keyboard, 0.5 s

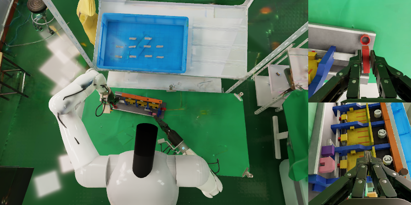R 18 1220 279, -67 1 75, 9 -99 10, 0. L -276 1228 380, 0 100 0, -100 0 3, 15. Camera 1347, 1 95 30, 100 -1 0

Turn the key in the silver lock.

L> f20 s1 x15
